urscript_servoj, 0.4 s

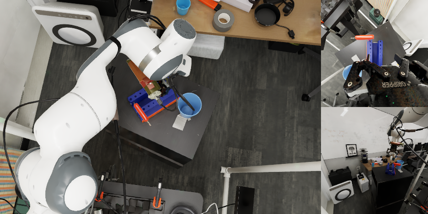R joints 52 42 -70 -104 52 96 11, 568 10 210, -20 29 -94, 74 68 5, 88. Camera 244 -86 1257, 23 4 -97, 16 -99 0
servoj([0.9078, 0.7377, -1.2217, -1.8197, 0.9008, 1.6681, 0.1990])
rq_move(0)

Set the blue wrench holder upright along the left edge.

servoj([0.9843, 0.9087, -1.3518, -1.7251, 0.9726, 1.6864, 0.2389])
